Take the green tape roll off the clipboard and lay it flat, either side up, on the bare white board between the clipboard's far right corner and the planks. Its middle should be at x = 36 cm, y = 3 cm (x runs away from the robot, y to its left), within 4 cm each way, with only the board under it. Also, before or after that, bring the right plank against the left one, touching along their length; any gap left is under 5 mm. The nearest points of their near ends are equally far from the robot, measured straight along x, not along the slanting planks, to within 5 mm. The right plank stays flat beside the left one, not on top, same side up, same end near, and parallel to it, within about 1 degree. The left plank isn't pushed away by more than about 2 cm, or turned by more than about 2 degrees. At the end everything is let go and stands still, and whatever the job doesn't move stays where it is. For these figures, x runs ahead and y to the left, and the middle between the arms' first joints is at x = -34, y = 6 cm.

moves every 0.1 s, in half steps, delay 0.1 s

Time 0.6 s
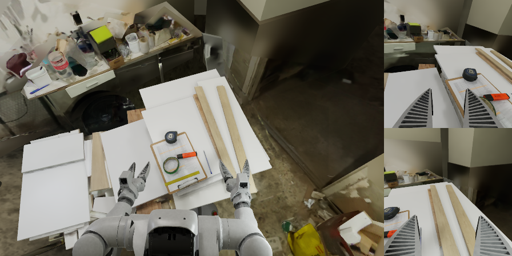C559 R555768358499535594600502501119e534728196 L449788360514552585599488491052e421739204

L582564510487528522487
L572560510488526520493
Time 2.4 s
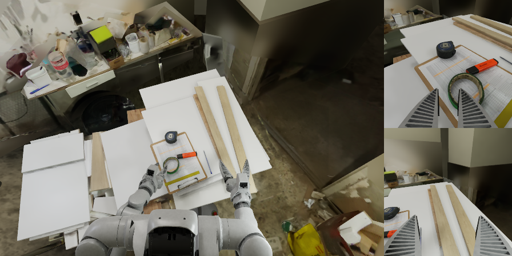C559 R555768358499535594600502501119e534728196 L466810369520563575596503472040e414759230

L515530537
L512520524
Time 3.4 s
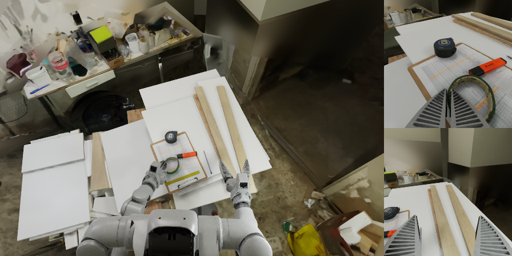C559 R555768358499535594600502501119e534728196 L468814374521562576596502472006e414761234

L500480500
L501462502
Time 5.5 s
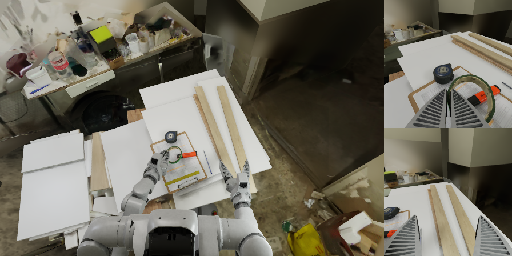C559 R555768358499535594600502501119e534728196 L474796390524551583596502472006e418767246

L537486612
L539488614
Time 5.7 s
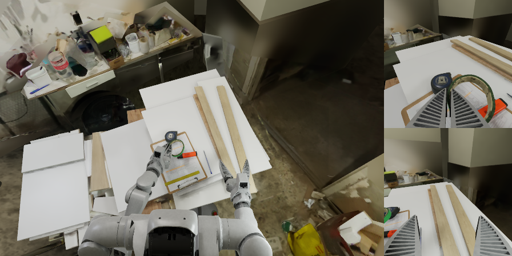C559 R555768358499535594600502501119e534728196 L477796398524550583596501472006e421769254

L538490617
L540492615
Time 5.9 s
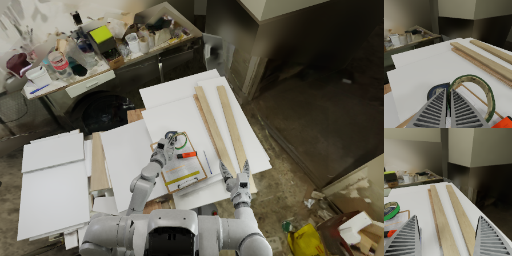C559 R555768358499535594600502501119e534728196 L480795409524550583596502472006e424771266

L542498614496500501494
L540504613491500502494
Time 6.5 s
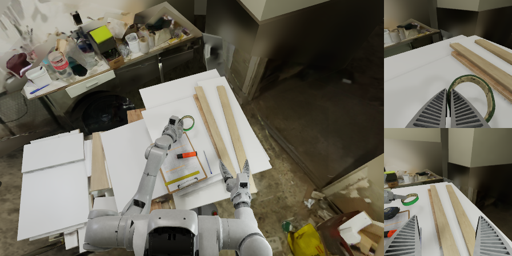C559 R555768358499535594600502501119e534728196 L491804441521559578596502472006e436764302

L519550547490500501494
L512546527
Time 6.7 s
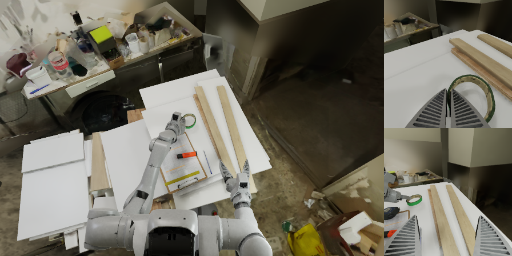C559 R555768358499535594600502501119e534728196 L492807445521561576596502472006e437762306

L505534509
L504524502
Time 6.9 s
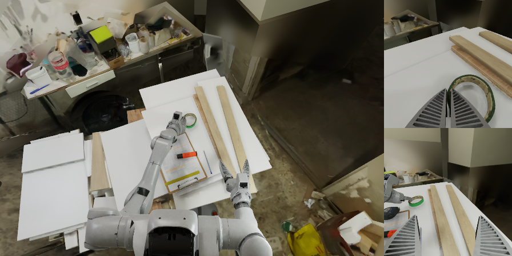C559 R555768358499535594600502501119e534728196 L493811446521562576596502472006e437762308

L503510500499502498526e490498506
L503506497499502498526e490498506
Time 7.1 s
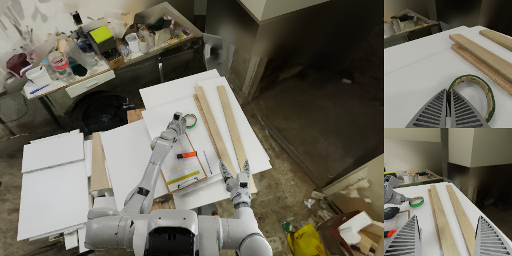C559 R555768358499535594600502501119e534728196 L493812446522562576596501472011e437761308

L497502500498500501520
hold
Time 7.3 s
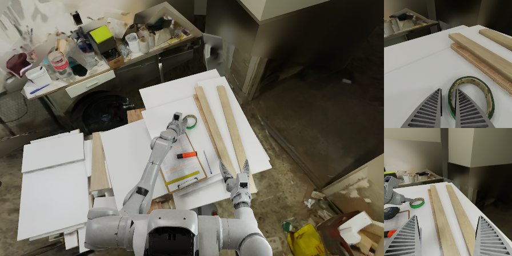C559 R555768358499535594600502501119e534728196 L493812446521562576596502472030e436761308

L503502497
L505504496
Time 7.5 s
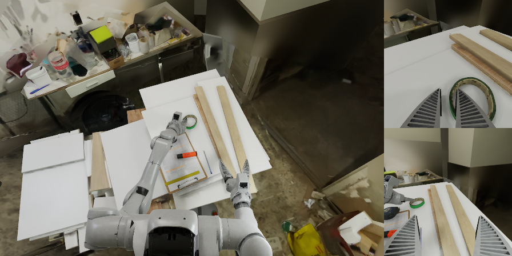C559 R555768358499535594600502501119e534728196 L492812446521562576596502472030e436761308

L505504496
L503504497
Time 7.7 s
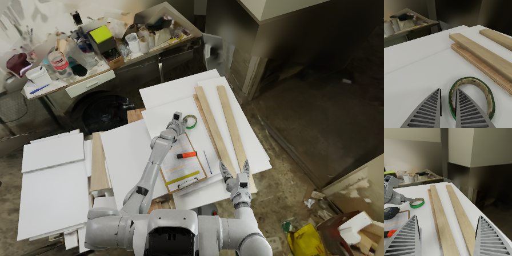C559 R555768358499535594600502501119e534728196 L493812446521562576596502472030e436761308

hold
hold
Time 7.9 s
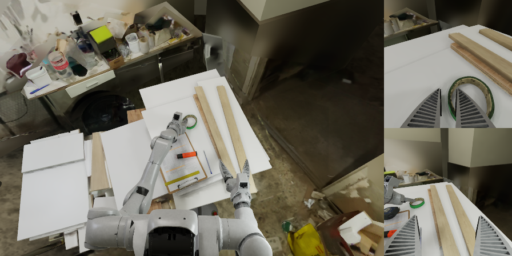C559 R555768358499535594600502501119e534728196 L493812446521562575596501472030e436761308

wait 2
R507512520497498500495 L497478497502500499500
R514522541493496498495 L496456493506500498500
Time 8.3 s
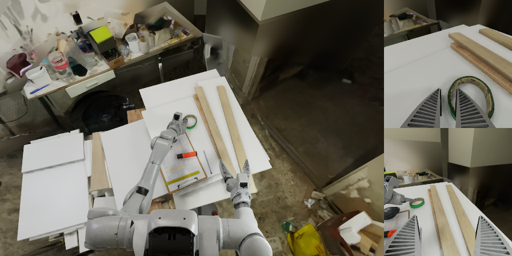C559 R556769358499536593600502501116e535732198 L493811446522562575596501471030e436761308

R517532572489494499486 L485430482509500498505
R519538591487492500489 L476420468509500498505
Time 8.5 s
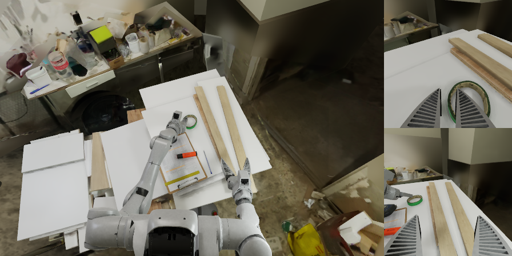C559 R558774364498541591600501502107e538743206 L492804445522559577596501472032e435762306

R520536604489492499484 L463422456510500497527
R522536607487492498490 L452432446510500497525
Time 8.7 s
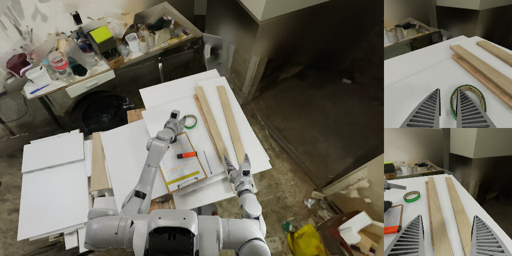C559 R561779373496546589600501504096e544756220 L489795441523556580596501471046e433764302

R522536607487492498484 L440450435509500498538
R524534606487492498490 L436460431509500498526
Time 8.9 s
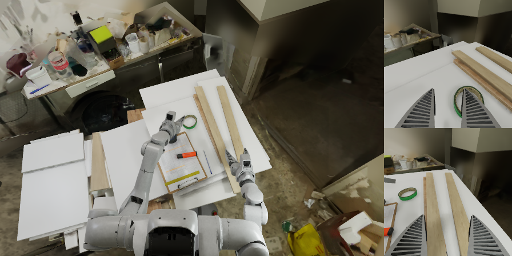C559 R563784383494551586600501507085e550765235 L484789435523553582596501472069e429767296

R522536604486490499484 L431474425509500498538
R520538604486490499490 L431482422509500498526
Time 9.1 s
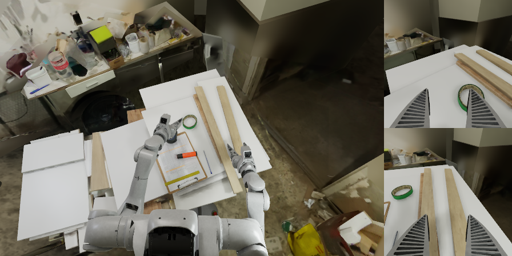C559 R566789392492556583600501509074e556769250 L477785428524550583596501472093e425768288

R517540604487492498494 L438492427509500498526
R514540603485492497500 L447494435509500498514
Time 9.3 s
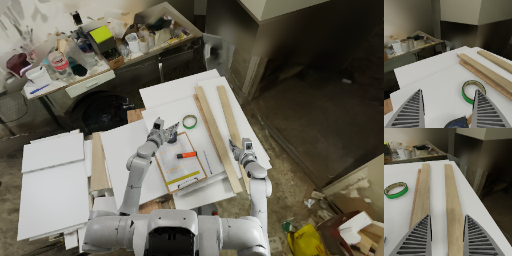C559 R567794402490560580599500512068e561770263 L471783421524547585596501472112e420770279

R513536593486492499500e551484614 L462498451506500498508
R513528586490494498500e544478596 L476500465
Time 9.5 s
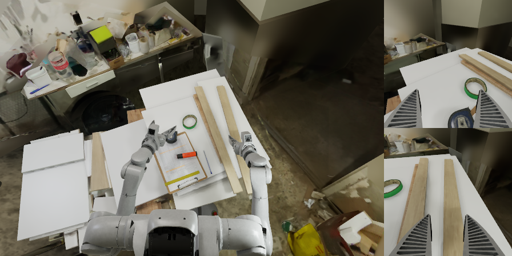C559 R568800413487565575599501516068e567769276 L466783416524545586596501472118e417770271

R516518562493498495500 L490500482e481496477
R512508545496498498500 L496498493e484496490
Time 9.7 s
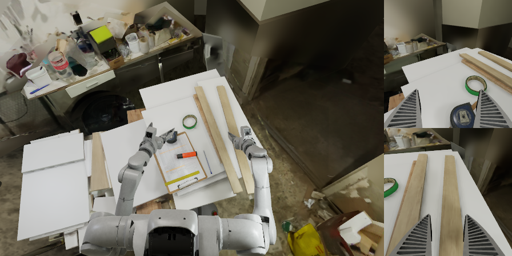C559 R569801417487567573599501517068e568767281 L466784414525545586596500472118e416769269

R505502525 L493496501
R498498510 L494494502
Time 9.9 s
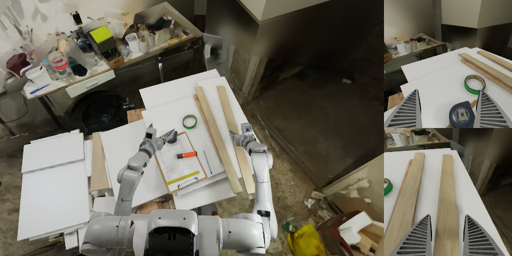C559 R571802420488568573599500516068e569766284 L466784414525545586596501472118e415769269

R491498502 L496494501
R492500499 L496494501
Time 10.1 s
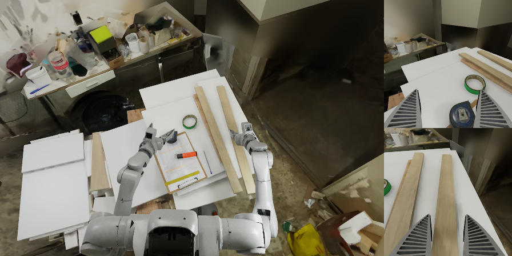C559 R571802420488567573599500516068e570766284 L466784414525545586596501472118e415769269

R493498501 L497496503
R493498501
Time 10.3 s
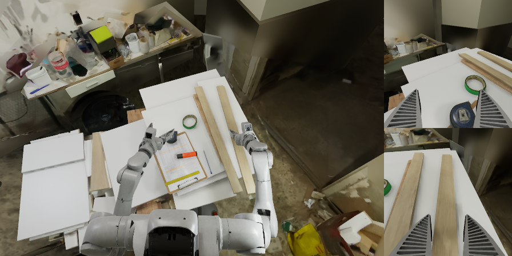C559 R570802420487567573599500517068e570766284 L465783414524545586596501472118e415769269

R494500500
hold
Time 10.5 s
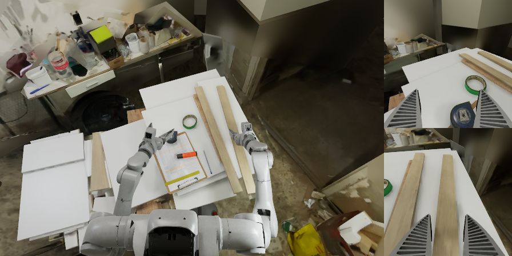C559 R570802420487567573599501517068e570766284 L465783414524545586596501472118e414769269

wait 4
R496510501
R494518502
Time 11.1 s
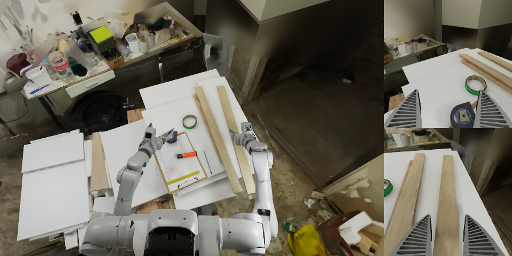C559 R569802420486567573598501518068e569766284 L465783414524545586596501472118e414769269

R498532501
R506540500
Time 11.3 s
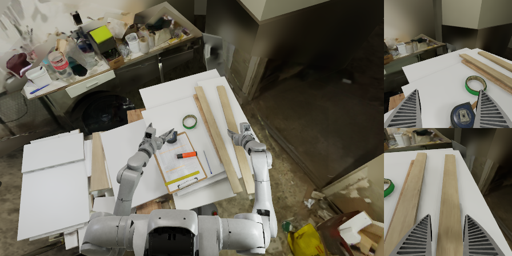C559 R568804421485567573598502518068e569767283 L465783414524545586596501472118e414769269

R510534499
R510524499
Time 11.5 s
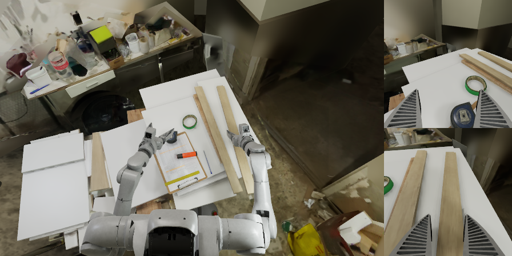C559 R568808421485567573598502518068e568767282 L465783414524545586596501472118e414769269

R510512499500502497473
R510508499500502497473e510498497
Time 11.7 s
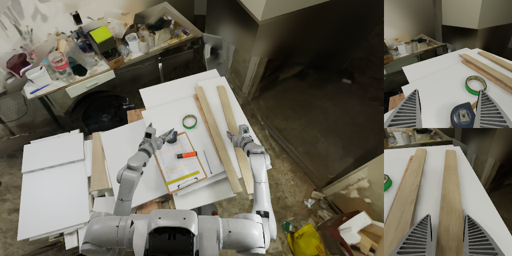C559 R568809421486567573598501518051e569767282 L465783414524545586596501472118e414769269

R507504499499502498489e510498499
R510504499499502498491
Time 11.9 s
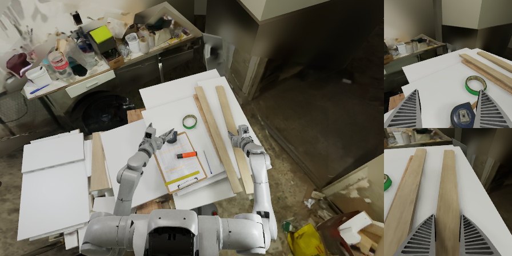C559 R567809421486567573598501518050e569767282 L465783414524545586596501472118e414769269

R510504499499502498491
R510504499499502498491
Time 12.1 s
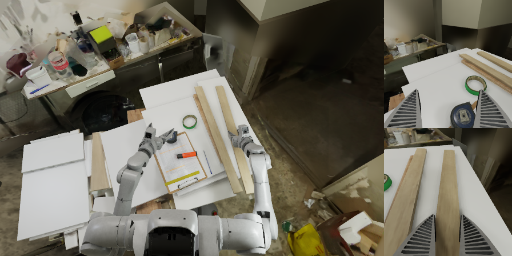C559 R568809421486567573598501518050e570767282 L465783414524545586596501472118e414769269

R506500498499500498490
R500496497
R487496498499496498490
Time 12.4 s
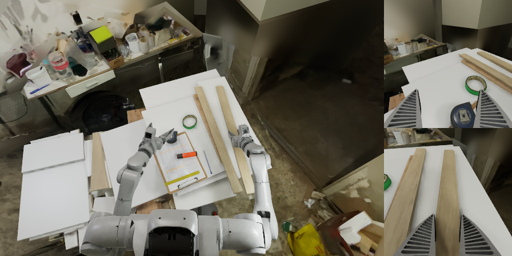C559 R568809421486567573598501518050e570767282 L465783414524545586596501472118e414769269

R475496498499492498490
R470496499500490500490
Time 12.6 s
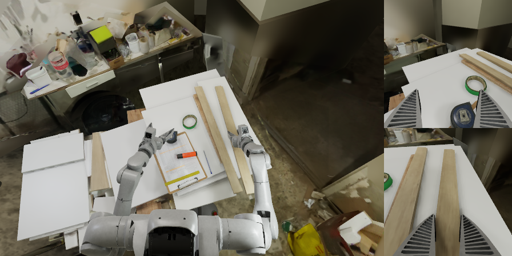C559 R566809420485568572598500520050e570767282 L465783414524545586596501472118e414769269

R466496497501490502490
R465496498501490502490
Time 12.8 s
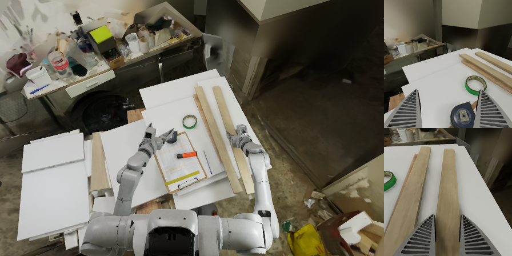C559 R564809420483568572597500523050e571766282 L465783414524545586596501472118e414769269

R465496498501488502490
R475500498500492500490e517494499
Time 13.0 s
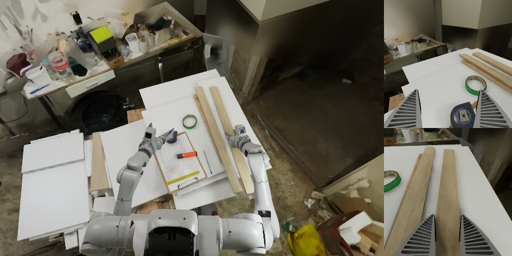C559 R561809420480567571596500526050e572766282 L465783414524545586596501472118e414769269

R484502500
hold
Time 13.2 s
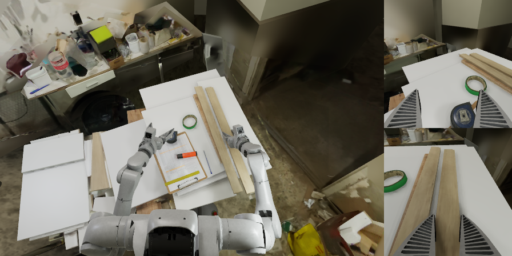C559 R558809420479567571596500528050e573766282 L465783414524545586596501472118e414769269

hold
hold
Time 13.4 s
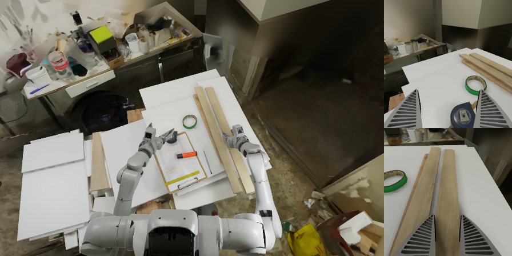C559 R558809420479567571596500528050e573766282 L465783414524545586596501472118e414769269

hold
R501502502500500500514
R503502500500500500506
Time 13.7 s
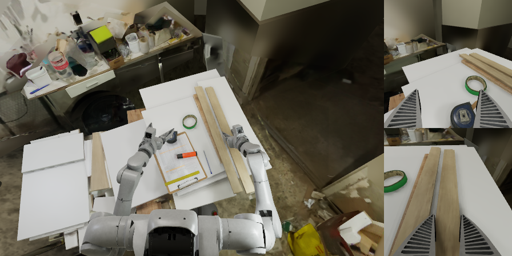C559 R558809420479567571596500528052e573766282 L465783414524545586596501472118e414769269

R503498500496500514500
R501490502492500528500
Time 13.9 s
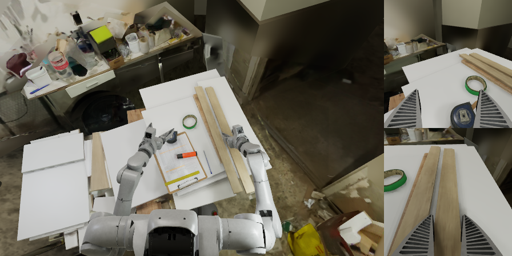C559 R558810419477568570596504528057e573765283 L465783414524545586596501472118e414769269

R505488503492500533500
R501488502492500533500
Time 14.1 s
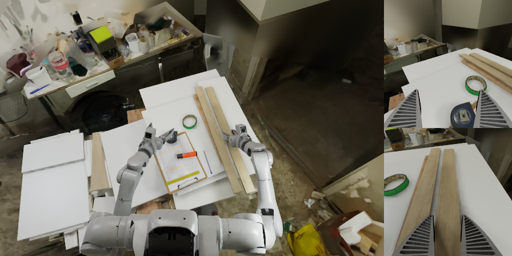C559 R559809420469567568595516528056e574764285 L465783414524545586596501472118e414769269

R494490500492500528500
R485490497494500521500e514490514
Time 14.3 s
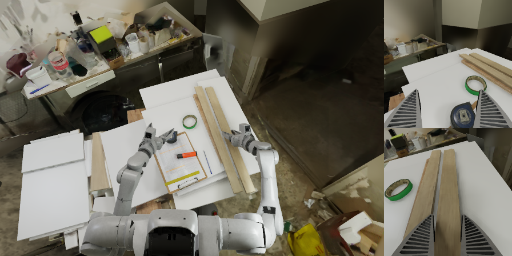C559 R557808419461565565592528527056e576763287 L465783414524545586596501472118e414769269

R478492495498498513500e510494502
R486496496
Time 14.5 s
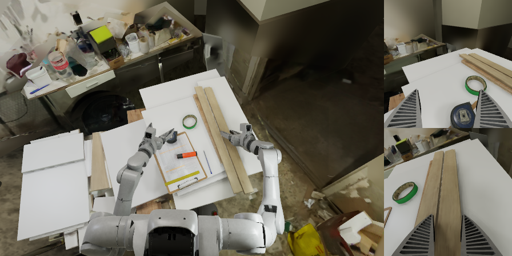C559 R556807419459564565591531527056e576763287 L465783414524545586596501472118e414769269

R487498498
R488500495
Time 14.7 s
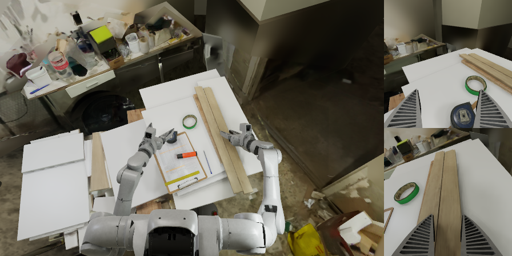C559 R555807419459564565591531527056e576763287 L465783414524545586596501472118e414769269

R493502495
R495502497
